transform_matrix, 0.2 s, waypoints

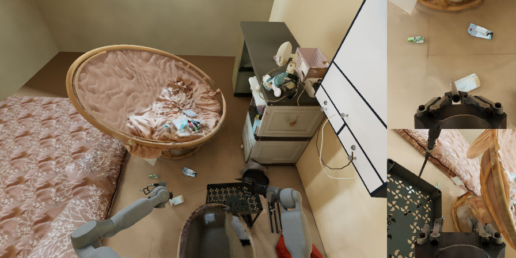R 549 -181 404, 46 77 -43, 67 2 74, 47. L 531 238 230, 43 3 -90, 6 -100 -1, 13. Camera -51 34 1489, 68 4 -73, 6 -100 0
right matrix: -0.582 0.670 0.461 0.549 0.633 0.018 0.774 -0.181 0.510 0.742 -0.434 0.404; gripper: 0.047
left matrix: 0.903 0.059 0.426 0.531 0.051 -0.998 0.030 0.238 0.427 -0.005 -0.904 0.230; gripper: 0.013

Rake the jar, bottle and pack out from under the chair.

right matrix: -0.582 0.671 0.460 0.549 0.633 0.019 0.774 -0.181 0.510 0.742 -0.436 0.404; gripper: 0.048
left matrix: 0.896 0.050 0.441 0.533 0.043 -0.999 0.025 0.239 0.442 -0.003 -0.897 0.233; gripper: 0.000
